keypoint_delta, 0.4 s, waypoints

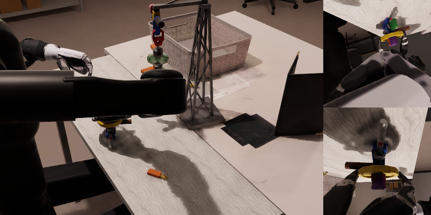R -160 630 832, -10 71 69, -99 0 -15, 73, tips 6 77 173, 7 165 178, -12 101 122, -23 102 121, -37 101 123. L -258 562 951, 30 33 -90, 94 -25 22, 35, tips 29 106 163, 31 164 168, 30 111 106, 50 114 101, 65 118 97. Camera 683, -1 58 82, 100 1 0

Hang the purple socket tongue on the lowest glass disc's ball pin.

R501505500484501499513501502t500500500i500500500m500500500 L500500500505499501495501498i500500500m500500500
